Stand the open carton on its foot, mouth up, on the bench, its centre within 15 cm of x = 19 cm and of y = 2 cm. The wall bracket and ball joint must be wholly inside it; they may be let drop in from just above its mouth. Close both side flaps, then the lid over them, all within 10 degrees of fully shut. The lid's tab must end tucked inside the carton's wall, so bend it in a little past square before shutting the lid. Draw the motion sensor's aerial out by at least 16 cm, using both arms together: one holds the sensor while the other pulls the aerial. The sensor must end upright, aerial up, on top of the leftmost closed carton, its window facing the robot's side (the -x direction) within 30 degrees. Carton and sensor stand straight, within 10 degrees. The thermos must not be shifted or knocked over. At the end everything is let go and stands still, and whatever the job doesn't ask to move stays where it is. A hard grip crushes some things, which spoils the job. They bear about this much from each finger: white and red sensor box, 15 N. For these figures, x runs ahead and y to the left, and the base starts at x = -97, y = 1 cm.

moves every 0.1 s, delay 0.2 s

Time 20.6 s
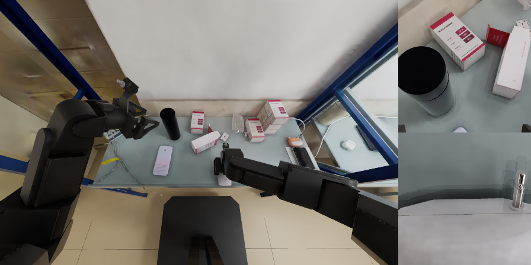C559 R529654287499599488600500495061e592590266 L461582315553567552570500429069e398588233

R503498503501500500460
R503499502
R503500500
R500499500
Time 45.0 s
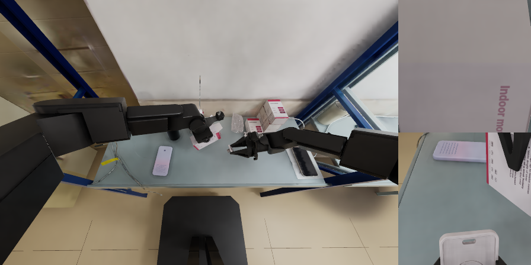C559 R533625304406535497497500600028e622556273 L507624318541591508532493406047e417556297

R496492501500501500500 L493490489507505470500
R494488501500501501500 L491495492507504470500
R493487501501501502500 L489500494506504471500
R493487501 L485510498505503473500
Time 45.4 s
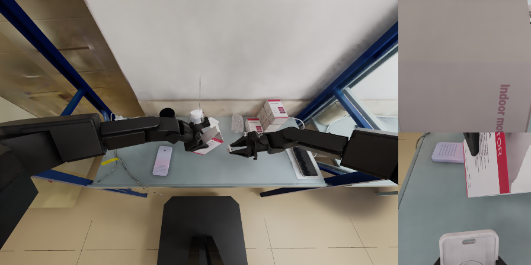C559 R531623304406534498498501600028e622555273 L509620309579560507515492401047e404560287

R493487501500501501500 L484515502506502473500e497523479
R494489501 L486517505504500479500e503522484
R495491502 L489517508502499485500
R496492502 L498509508504501485500
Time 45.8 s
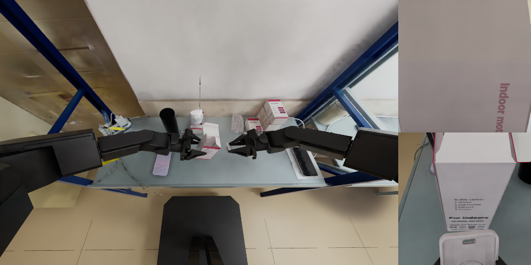C559 R529620304406533500500501600028e623555272 L505624304597525502504495400047e402566280

R497492503501500501500 L500508507503501485500
R496490503501501502500 L498521503502500490500
R494488503 L497529505501499494500
R495490502 L498532505
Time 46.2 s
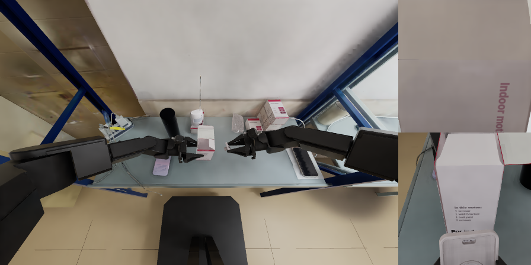C559 R528618304405532500501501600028e623555272 L505627304600504498498500400047e406572279

R498494501 L499531507
R500497503 L498522508
R500497503 L498516507
R500497503 L498507506
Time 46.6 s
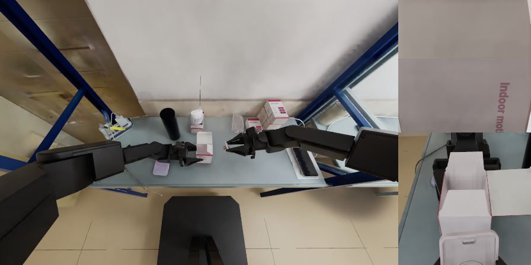C559 R527616304405531500501501600028e624554272 L505637304600502498498500400047e413576280

R500497503 L499502506
R500498503 L500501505
R500498503 L500501505
R500498503 L500501505
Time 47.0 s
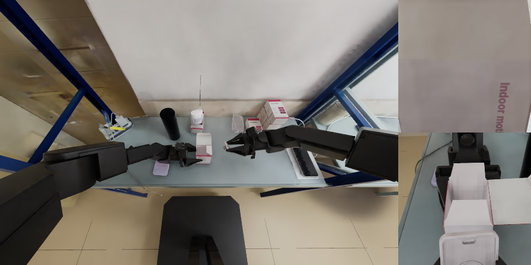C559 R527616304405531500501501600028e624554272 L504639304600502498498500400047e414577280

L500501505
L499500504
L499501503
L499501502
